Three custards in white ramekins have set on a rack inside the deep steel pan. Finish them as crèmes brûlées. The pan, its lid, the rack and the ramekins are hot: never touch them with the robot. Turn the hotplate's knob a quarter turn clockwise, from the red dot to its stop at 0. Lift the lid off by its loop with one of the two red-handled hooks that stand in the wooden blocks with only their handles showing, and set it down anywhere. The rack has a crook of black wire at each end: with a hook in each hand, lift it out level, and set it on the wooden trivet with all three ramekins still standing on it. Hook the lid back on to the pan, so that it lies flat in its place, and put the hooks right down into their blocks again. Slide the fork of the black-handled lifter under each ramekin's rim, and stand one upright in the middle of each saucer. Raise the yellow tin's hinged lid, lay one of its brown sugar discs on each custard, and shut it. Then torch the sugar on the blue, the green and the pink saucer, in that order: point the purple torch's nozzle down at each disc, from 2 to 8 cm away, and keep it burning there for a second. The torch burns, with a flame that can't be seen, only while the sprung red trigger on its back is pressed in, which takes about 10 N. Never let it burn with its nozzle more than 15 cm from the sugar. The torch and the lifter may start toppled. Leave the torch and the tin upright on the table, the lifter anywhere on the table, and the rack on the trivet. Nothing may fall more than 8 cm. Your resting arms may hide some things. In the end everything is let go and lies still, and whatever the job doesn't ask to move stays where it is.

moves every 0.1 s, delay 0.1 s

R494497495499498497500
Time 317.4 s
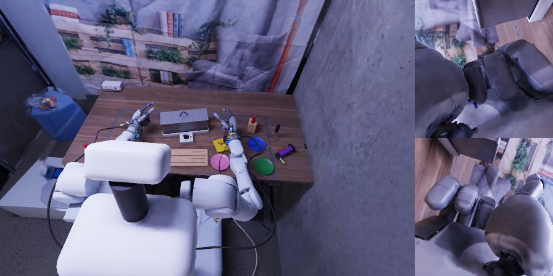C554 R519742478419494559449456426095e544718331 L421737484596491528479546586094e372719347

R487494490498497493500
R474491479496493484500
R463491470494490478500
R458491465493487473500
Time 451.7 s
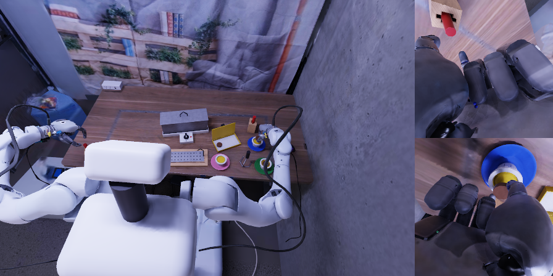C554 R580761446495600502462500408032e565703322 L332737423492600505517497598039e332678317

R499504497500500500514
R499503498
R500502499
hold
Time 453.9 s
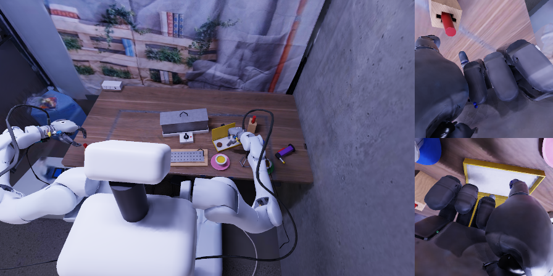C554 R532765442485599503482500402040e557712316 L332737423492600505517497598039e332678317

R468505497500496502500
R485501500
R494500501
R498498501
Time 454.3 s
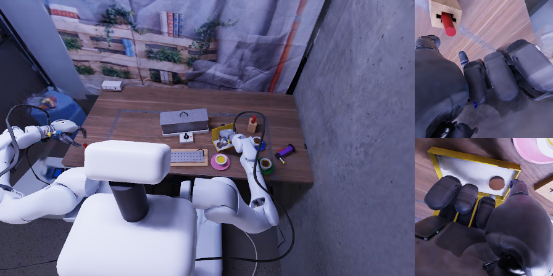C554 R522767441483598502487499401040e555714317 L332737423492600505517497598039e332678317

R499499501
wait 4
R501502503
R502504506
R503511509
R503515510
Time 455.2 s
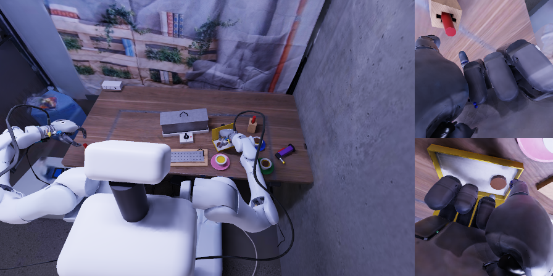C554 R522768443482598502487500401040e555714318 L332737423492600505517497598039e332678317

R501518506
R499517503
R498513501
R499509500
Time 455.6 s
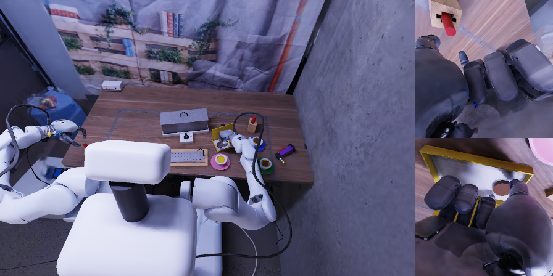C554 R522774445482598502487500401040e554714320 L332737423492600505517497598039e332678317

R500504500500500500460
R500502500500500499460
R500502499500500499472
R500502499500500500472
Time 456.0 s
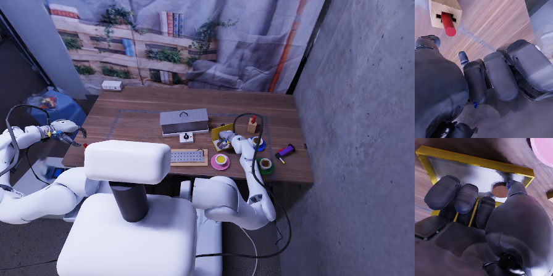C554 R522775445483598502487500401031e553715321 L332737423492600505517497598039e332678317

R500502499500500500472
R500502498
R500502498
R500502498
R500502498
R500502498
R500502498
R500502498
R500502499
R500502499
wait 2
R501496498
R502490497
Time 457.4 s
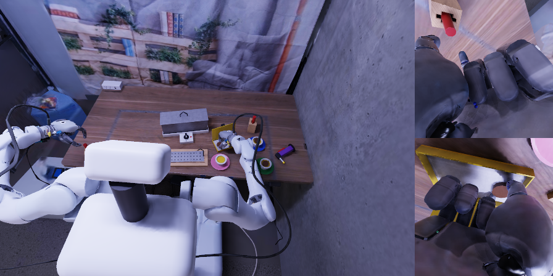C554 R522775445483598503487501401031e553714320 L332737423492600505517497598039e332678317

R503478487
R504468479
R502465463
R501467452
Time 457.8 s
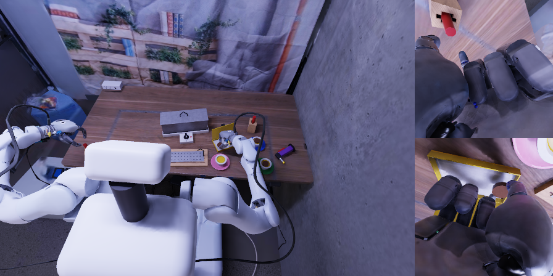C554 R522767438483598502487500401031e556713313 L332737423492600505517497598039e332678317

R500469447
R500471447
R501478461
R501485473e504488474
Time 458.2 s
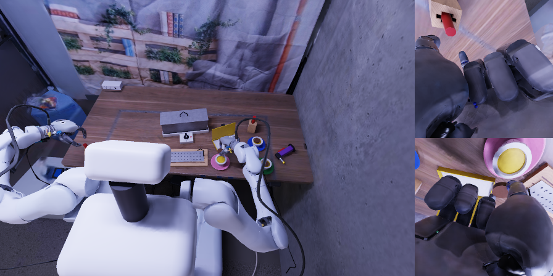C554 R521756419483598502488500401031e558709296 L332737423492600505517497598039e332678317

R502492488e504493488
R501496496
R500497501
R500497502
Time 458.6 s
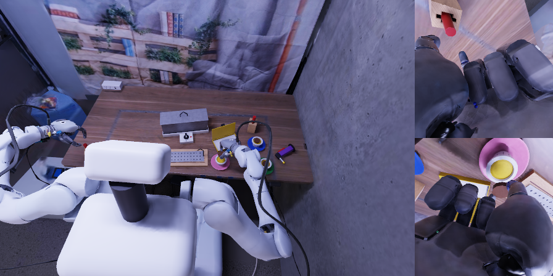C554 R522753414483599502487500401031e559707290 L332737423492600505517497598039e332678317

R500497502
R500497502
R500497502
R500497502
R500497502
R500498501
R501498501
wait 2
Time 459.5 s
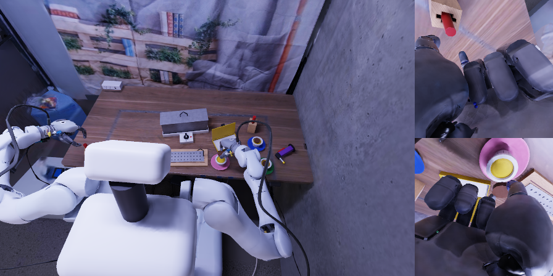C554 R522753414483599502487500401031e559707290 L332737423492600505517497598039e332678317

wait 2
R500503500
R501507500
R503515498
R503522496
R502523496
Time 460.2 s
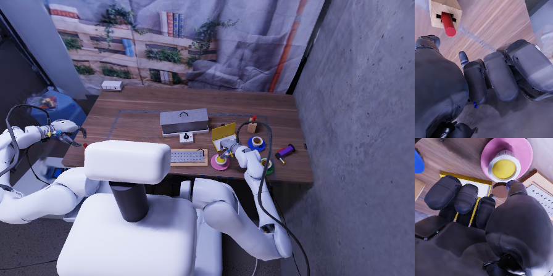C554 R523755414483599504487501401031e559707290 L332737423492600505517497598039e332678317

R501522496
R500516498
R499511497
R499506498499500500515
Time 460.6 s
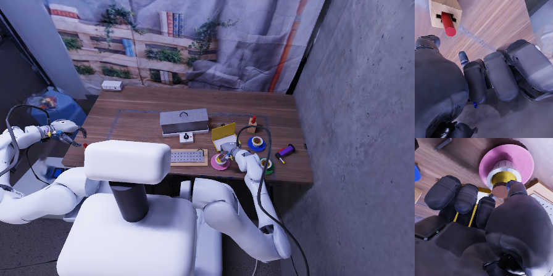C554 R523762414483599503487501401031e558707289 L332737423492600505517497598039e332678317

R500504499499500500515
R500503499499500500515
R500502499
hold
